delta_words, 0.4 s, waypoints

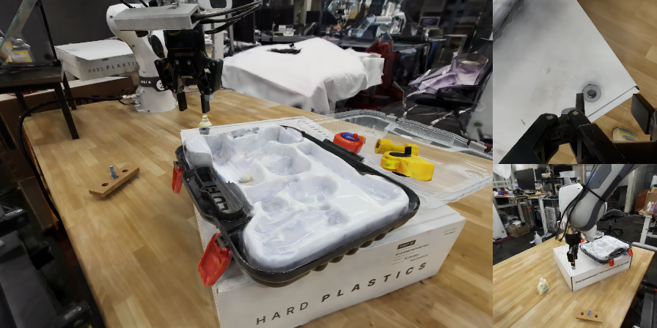R -110 154 513, 3 100 0, -94 3 34, 48. Camera 330, 0 50 87, 100 0 0

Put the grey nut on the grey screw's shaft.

R right 18 up 12 away 3 ccw 1 tipleft 2 open 1
